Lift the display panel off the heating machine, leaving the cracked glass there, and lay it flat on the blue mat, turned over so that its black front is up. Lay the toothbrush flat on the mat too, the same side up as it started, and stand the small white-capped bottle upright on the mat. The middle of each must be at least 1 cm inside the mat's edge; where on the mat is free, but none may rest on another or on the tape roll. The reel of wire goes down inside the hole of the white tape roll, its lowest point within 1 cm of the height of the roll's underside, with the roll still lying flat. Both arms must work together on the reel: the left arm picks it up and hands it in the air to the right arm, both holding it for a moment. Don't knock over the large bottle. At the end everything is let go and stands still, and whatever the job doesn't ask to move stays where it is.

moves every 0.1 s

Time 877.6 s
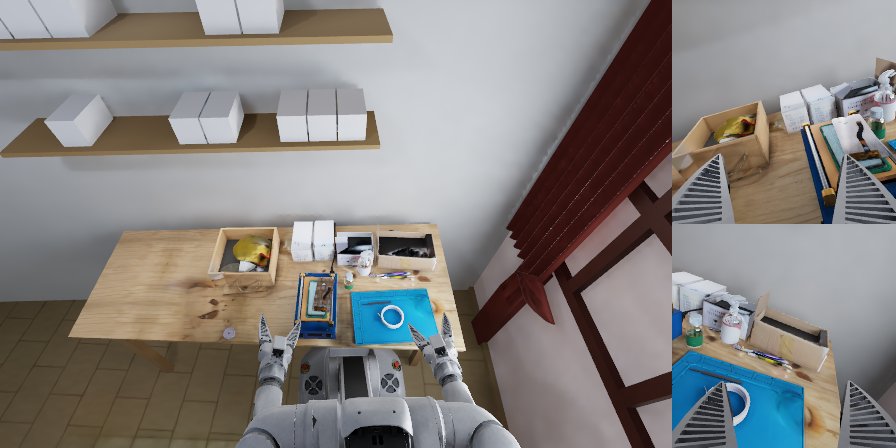C550 R582772368497540592594469516118e613724211 L451766365496536593596527493119e474731202

R496502511498496498460 L490504499498500499460
R492505521495492495460 L480508498496500499460
R489504532494489493460 L472508499495500498472e475518508
R488503537494488493460 L469508500495500497500e466519509
R492499531496491494467 L480506502496501499500
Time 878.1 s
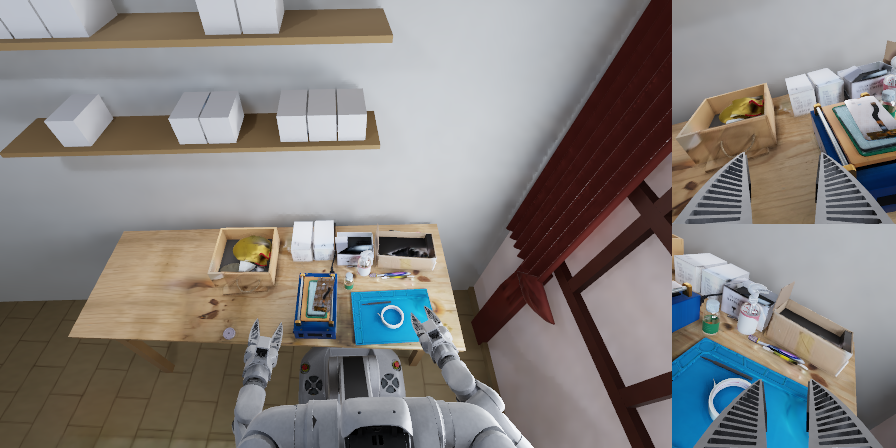C550 R577777378488550586588465533038e621738229 L439771363497544590597524492073e466736205

R493498532496491493490 L480506502496501499500
R490502534494489493500e531516574 L473509500495501498500
R494498532497490493500e528505564 L477508501496500498500e473511510
R495497534497490492500 L477508502496500497500e469508510
R490504533494489493500 L471512499494501498500
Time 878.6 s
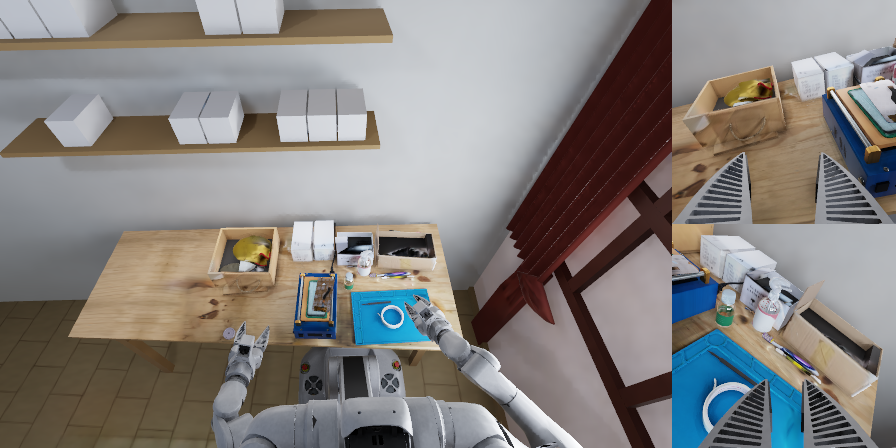C550 R571780391479560577576461551033e632743260 L426776362499551586597520489073e454742210

R495499532496491493500 L476509500496501498500
R496497534496491493500e523471559 L477508501496501498500
R492502535494489493500e522462565 L472511499494501498500
R498493536498491493500 L476509501495500499500
R498489539498491493500 L476509501496500498500
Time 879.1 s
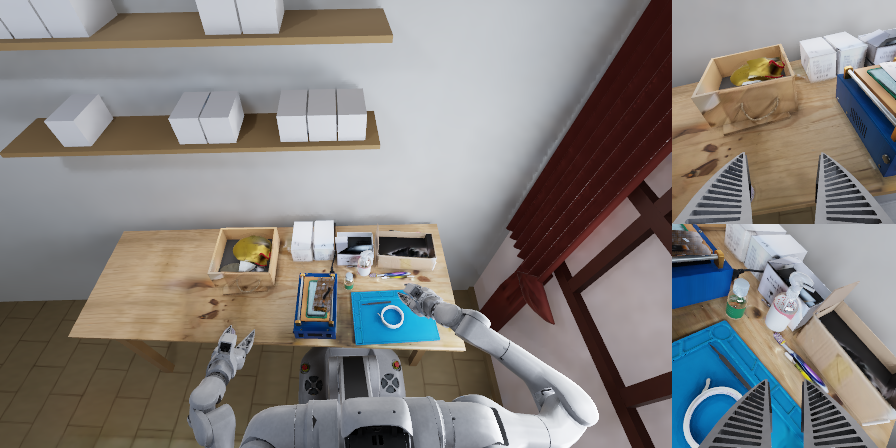C550 R566786403473571565561460568033e640732288 L413781360501559581598516487073e442745216

R492495539495489493500 L472511499495501498500
R498485543499491493500e492492551 L475510499495501498500
R497483547499491493500e487494552 L476509500495501498500
R491490544496490493500 L471511499494500498500
R492485539498492495500 L475510500495500499500
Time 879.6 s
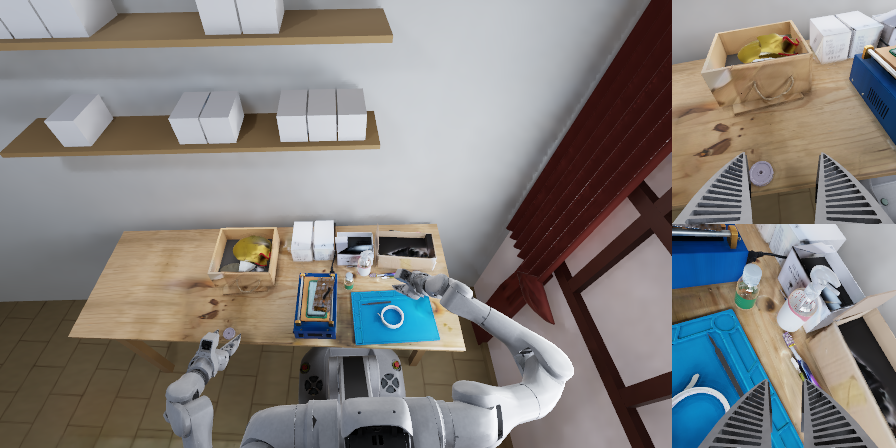C550 R562790415472580553544462581033e635729309 L401787359503565576598512486073e431744221

R491484540498491496500 L476511501495501498500
R488497538495489494500 L472515501494501497500
R489493535497491495500 L475512502495500498500
R487494534497491496500 L480515506495500499500
R488507531494488494500 L480522508494501498500
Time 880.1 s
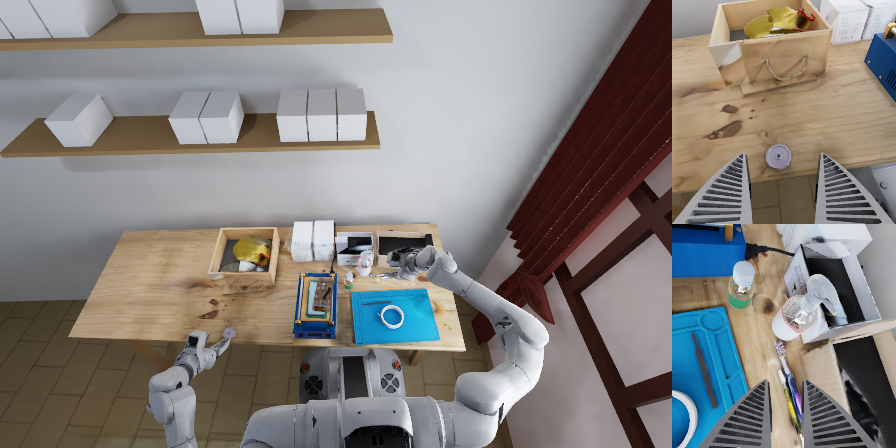C550 R558792430473588539525468591033e624724328 L388795359507573568599506484073e419740228

R489503526496490495500 L483519507495501498500e478489516
R489507523497491495500 L489520511496500499500e482492517
R490521520495489494500 L495527514495500499500
R489519517495490495500 L497522513496500499500
R490518512496492496500 L497516512497500500500
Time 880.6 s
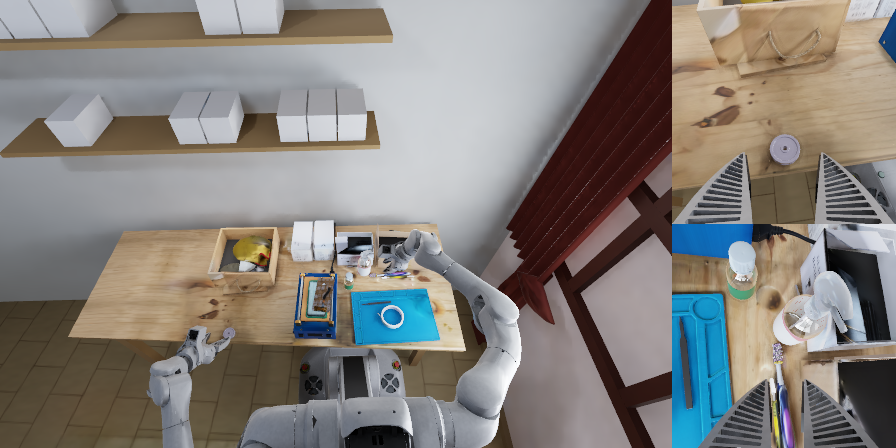C550 R554801439476593527507474596033e611722341 L385807364509578562599502483073e411738237

R493522507496493496500 L498516511497500500500
R494523505496493496500 L499514510
R495518504497494497500 L498510508499500500500
R495512503498496498500 L498507506
R497510502499497498500 L498506506499500500500
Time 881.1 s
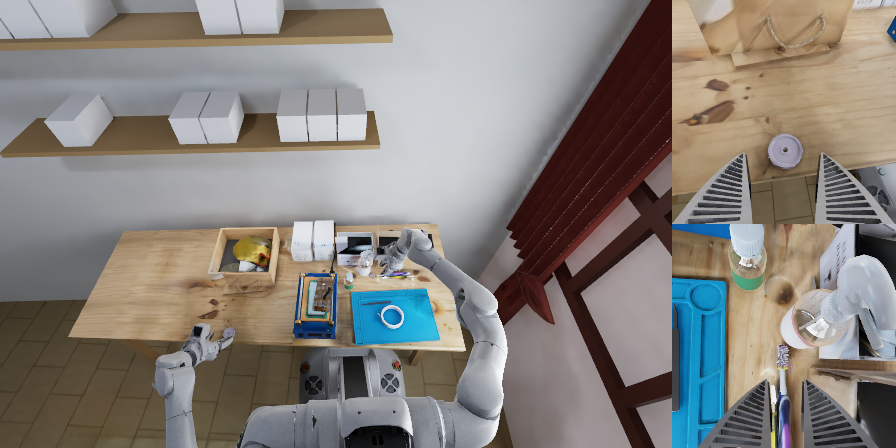C550 R552810441478596520497479598033e600723345 L385813367511580560598500482073e409739242

R498509502499497498500e491495506 L499505505
R499509501499497498500e491494506 L498504504
R498502505 L498504503
R497502503500498500500 L498503503499500500500
R498505501499498499500 L499503503
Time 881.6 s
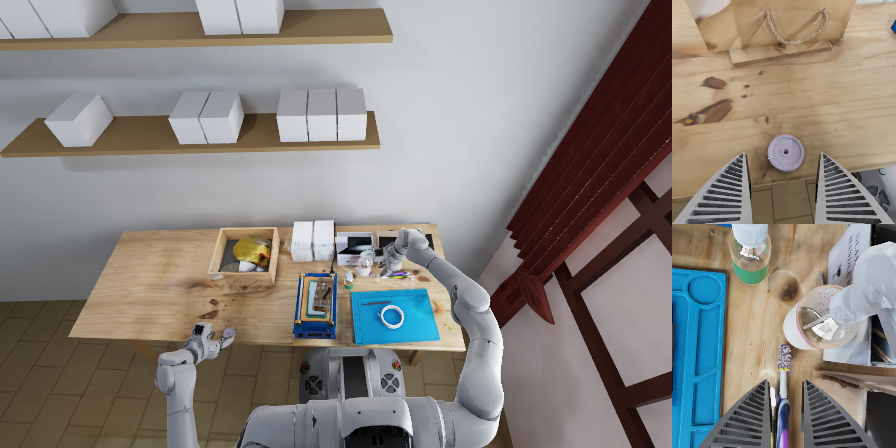C550 R551814442480596518493481598033e596722347 L385815369511580559598500482073e409740244

R498505500 L499502503
R498504501499499499500 L499503503
R500504501 L498502502
R500502500 L498501502
Re500495502 L498500501
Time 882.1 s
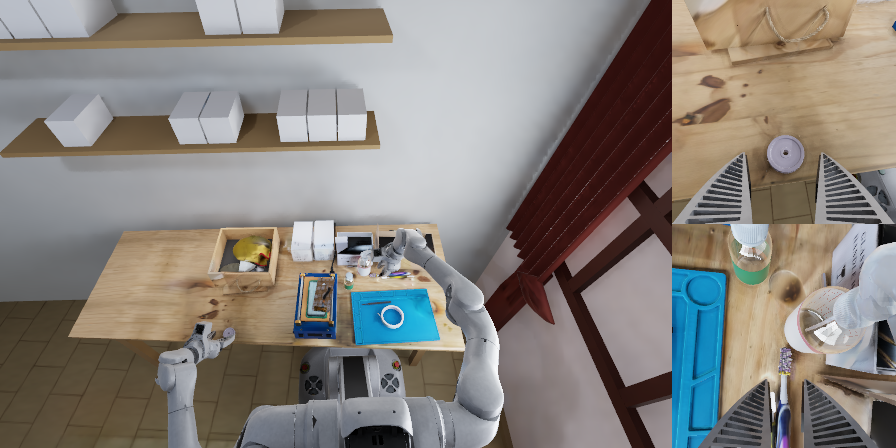C550 R551816441480597516492482598033e593722348 L386817369511580558598499482073e408740245

Re500495502
R501497503
R500498502
hold
hold
hold
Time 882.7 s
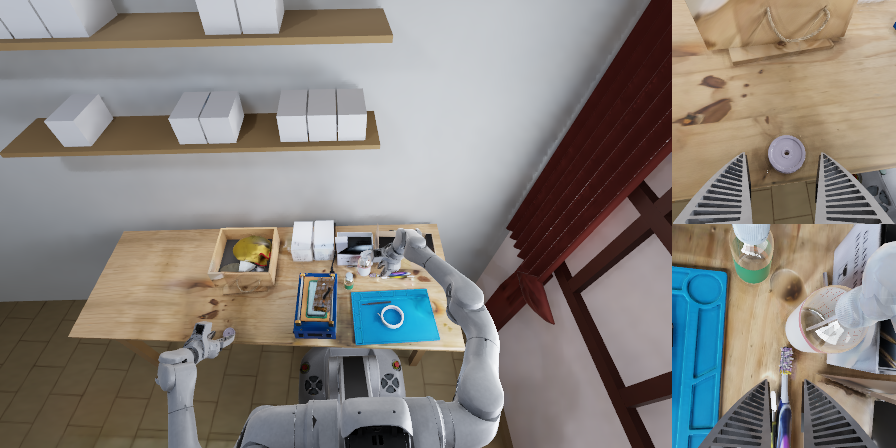C550 R551816442481597516491482598033e593721348 L385817369511580558598500482073e408740245

R501502501500500500489 L501501502499500500493
R500503501500501500489 L502502504499499500493
R498504500500502500494 L502502504
R498505499 L503502503
R498506498 L504503503
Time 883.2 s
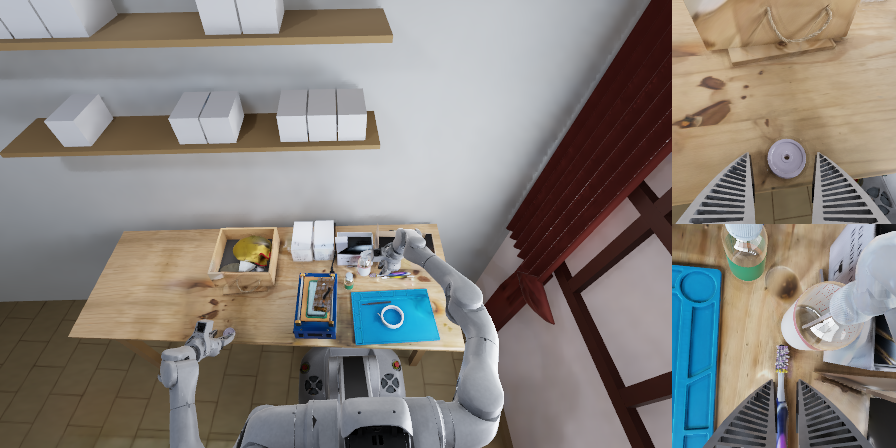C550 R551816443481597517493481598021e593721348 L386817371510581558599500483065e408741247

R498507497499502500500 L504503503
R497507497 L503504503
R498507498 L502504502
R498507498 L502505502
R497507498 L502505503
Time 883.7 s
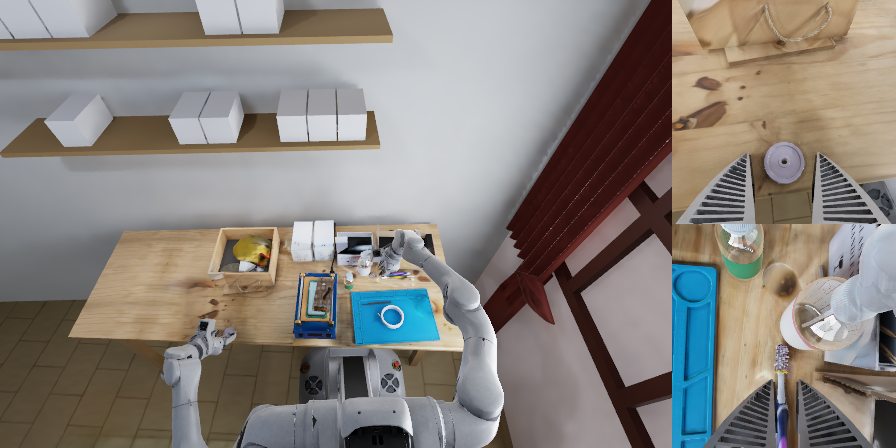C550 R551818443482597517494481598021e591722348 L387819373510581558599500483065e408741248

R497507498e498498501 L501505503
R497507498e498497501 L501504503
R498501502 L501504503
R497501502 L502504503
R498503500 L501504503
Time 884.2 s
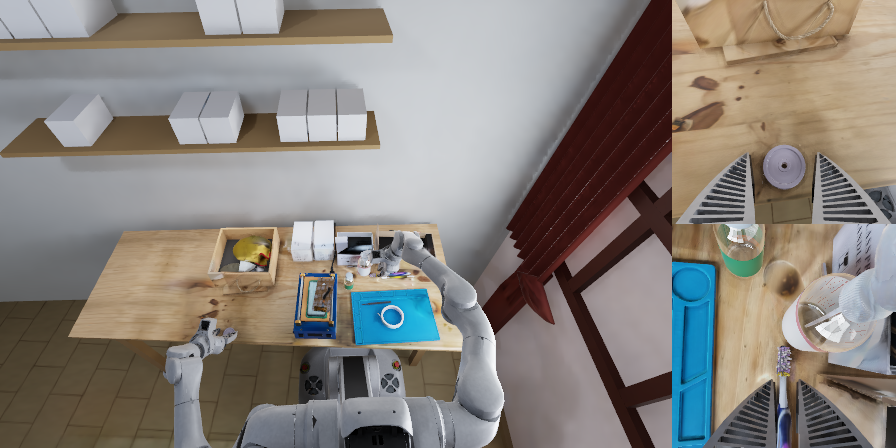C550 R551820443482597517494482598021e590722349 L387821374510581558599500483065e408742249

R497504499 L501505503
R498506499 L501505503
R498507498 L502504503
R498507497 L502503502
R498506497 L501501500
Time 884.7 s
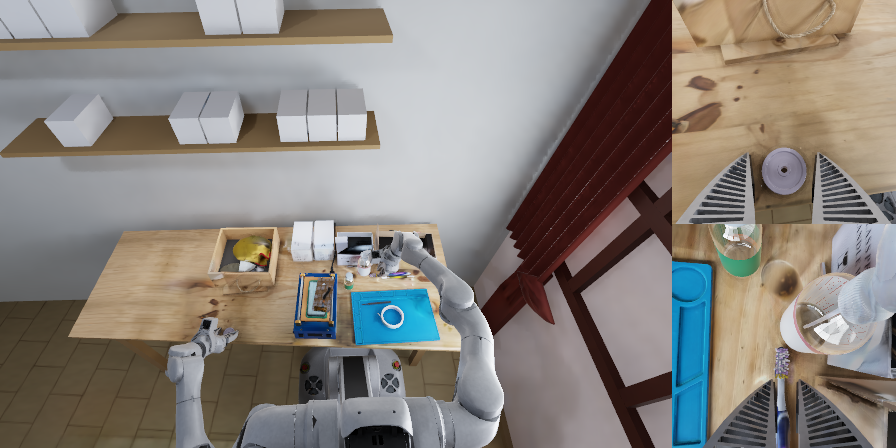C550 R550821444482597517495481598021e588722349 L387823376510581558599500483065e409743251

R498506497
R499506497
R499506497
R499506497
R499506497
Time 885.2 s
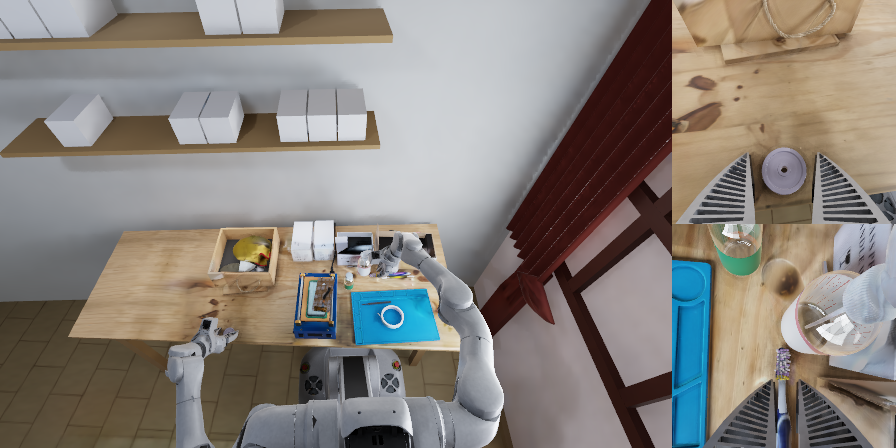C550 R550823444482597517495481598021e588723348 L387823375510581558599500483065e409743251

R499506498
R499506498
R499506497
R499506497
R499506497
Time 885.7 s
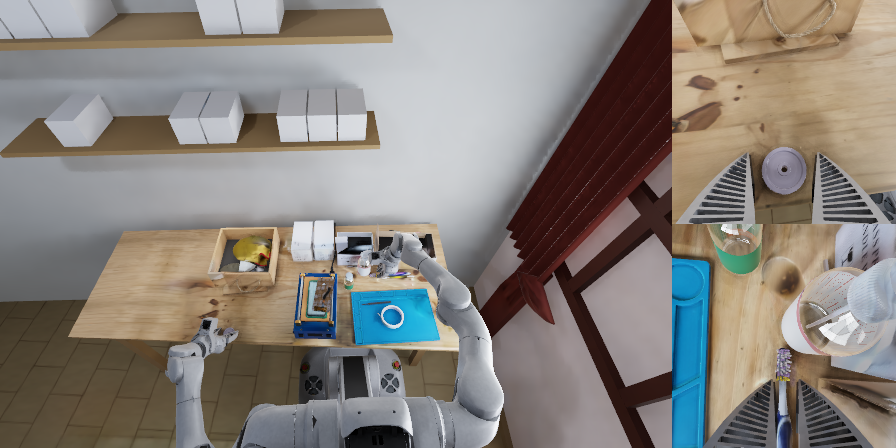C550 R550824444481597517495482598021e587723348 L387823375510581558599500483065e409743251

R499506497
R500506497
R500505498499500500490
R500505498499500500490
R498504496499500500487e501498500 L500500500500500501472
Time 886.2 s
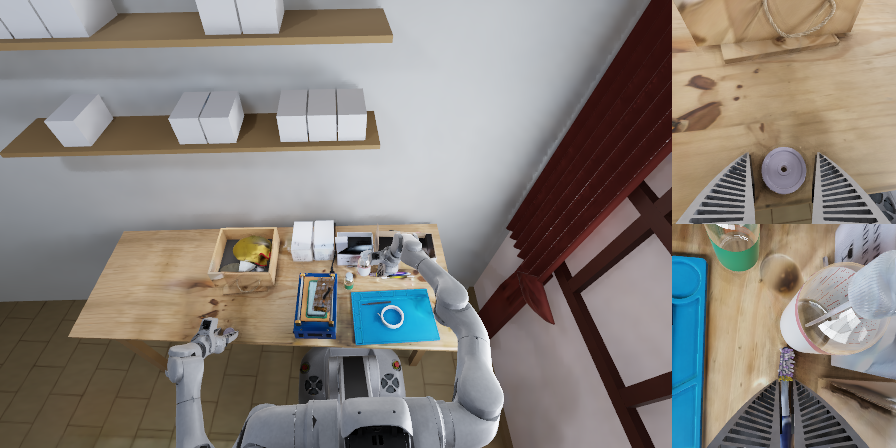C550 R550825444481597517495482598010e585724348 L387823375510581558599500483057e409743251

R498504496499500500494e504498500 L500500500500500501472
R500500500 L500500500500500500488
R500500500 L500500500500500500494
R500501498 L500500500500500500494
R499501498 L500500500500500500494
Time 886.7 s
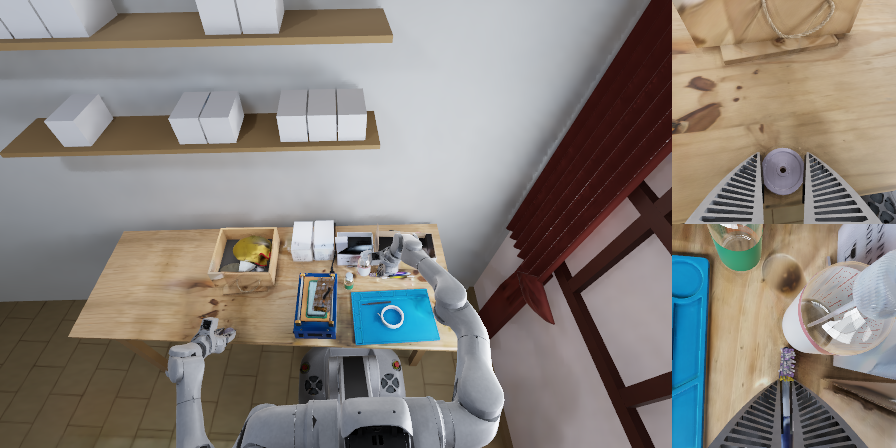C550 R550825444481597517494482598008e585723349 L387822375510581558599500483043e409743250

L500500500500500500504
hold
hold
R499501498
R502487496 L500493499501501498500
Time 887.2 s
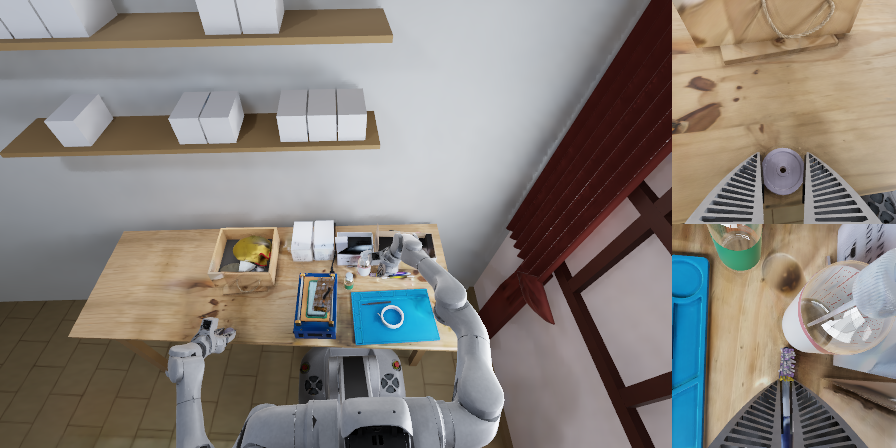C550 R550825444481597517495482598008e585723349 L387822375510581558599500483043e409743250

R505472494 L501487498501502495500
R507463492 L501483498501503494500
R504463487 L500482498501504493500
R503471487 L500485498501503495500
R496482481 L500485499501503495500
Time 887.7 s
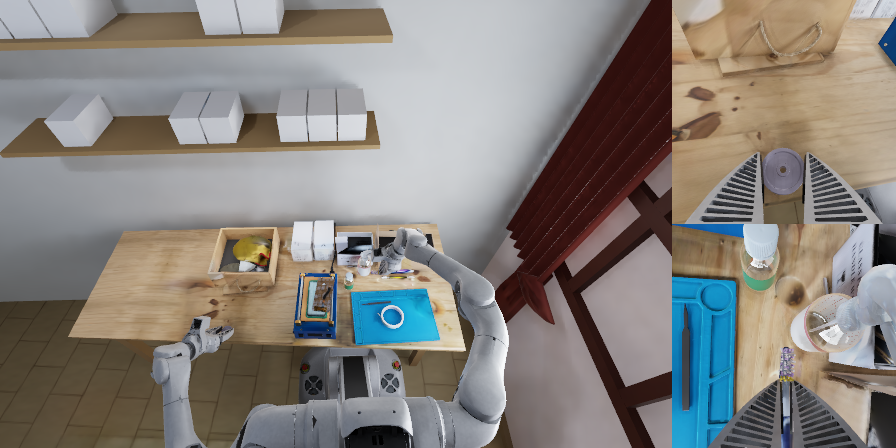C550 R550810437481597516494482598008e601714348 L388814374521578559597490478043e405738250

R487490473 L502482499501503493500
R482493469500499500500 L500480499501503493500
R490495482 L501486501501502496500e490484501
R490499482 L502485502501501495500e489482502
R485501475 L502484499500501494500
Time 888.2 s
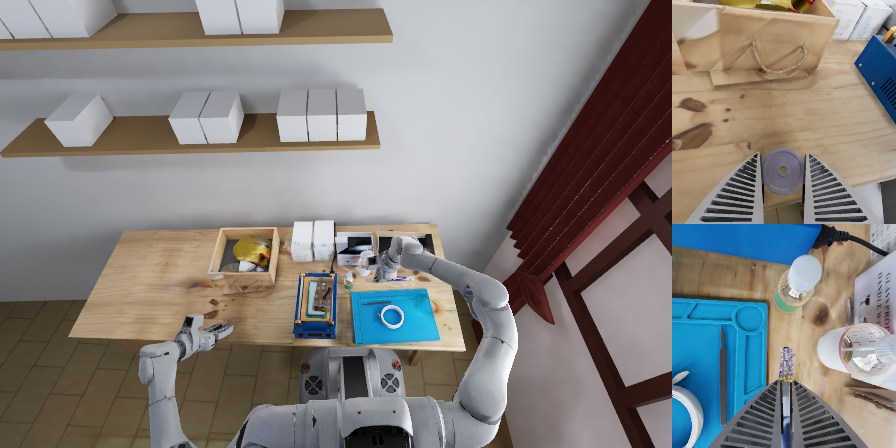C550 R543808425481597516493482598008e608712346 L389806374532574559595480475043e401732252

R480502469 L503481500499501493500
R484511475 L506477503499501490500
R487520481500499500500 L508471506499500488500e487477512
R493527488 L509470508499499488500e487474512
R497530494e496522494 L507473506497498490500
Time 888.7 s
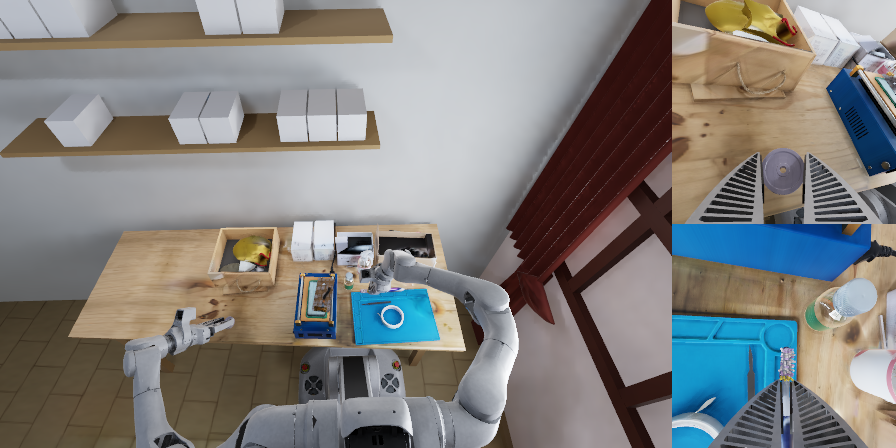C550 R538814416481597516493482598008e609715344 L394795376544568558589463474043e397724256

R500526498e496519495 L509475506496498489500
R498520496 L513472508497498488500
R498513499 L514472509498498488500e493480512
R499512500 L516473508498498488500e493478511
R500508500 L515481505497498490500
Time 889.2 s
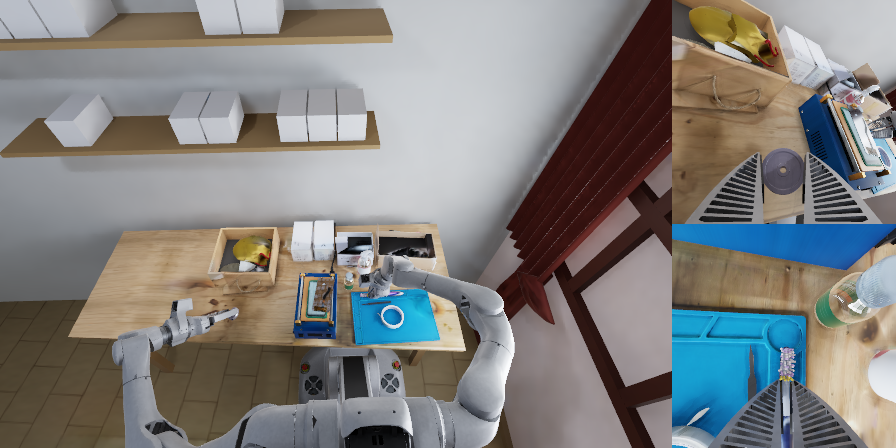C550 R538823416481597516493482598008e608721343 L402782379557559557579443480043e393716262

R500505500 L519482505497499489500
R500502500 L523481508498499488500
L525479509499499488500e498492508
R500502500500500500516 L528482508499499488500e498493505
R501502500500500500516 L527489505498499489500
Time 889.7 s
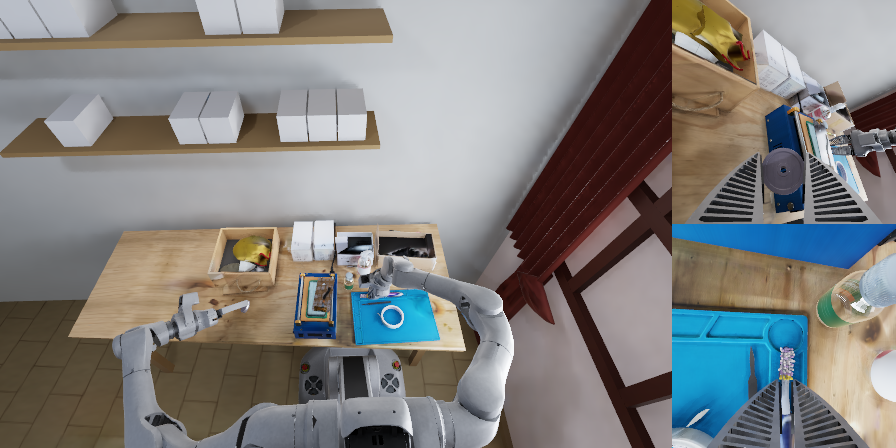C550 R538823416481597516493483598011e608721343 L413774382567549556567428483043e392714266

R503488498500500500512 L531491505498499489500
R504474496 L534488506500500488500
R503464493500500505500 L533490506500500489500e501506502
R499461489500500510500 L529492505500500491500e500501501
R500467488500500510500 L520498503500500494500
